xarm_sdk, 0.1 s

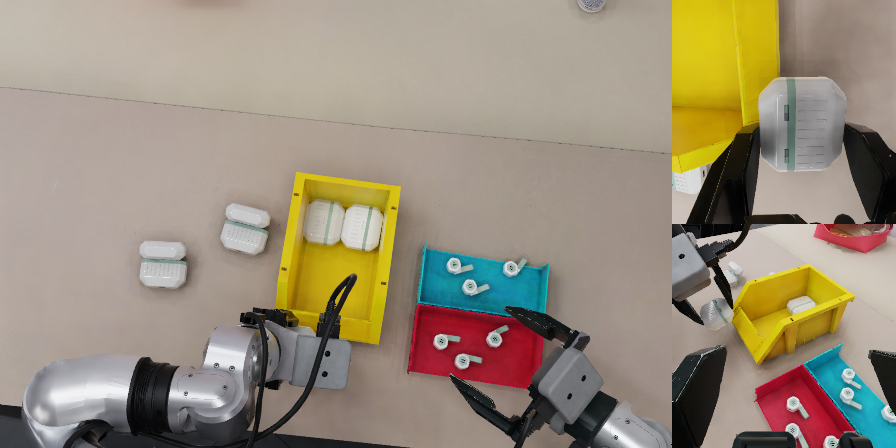R 257 -112 168, 49 80 -33, 86 -52 2, 82. L 243 88 59, 24 -22 -95, -97 0 -24, 46. Camera 107 15 1005, 29 4 -96, 15 -99 0
right.set_servo_cartesian([256.7, -111.7, 168.0, 176.9, -70.5, 61.8])
right.set_gripper_position(850)
left.set_servo_cartesian([243.4, 87.7, 59.2, -165.6, -12.2, -93.3])
left.set_gripper_position(473)

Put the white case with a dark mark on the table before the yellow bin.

right.set_servo_cartesian([256.6, -111.7, 168.1, 176.9, -70.6, 61.8])
left.set_servo_cartesian([230.1, 95.5, 46.9, -175.8, -12.0, -91.7])
left.set_gripper_position(404)
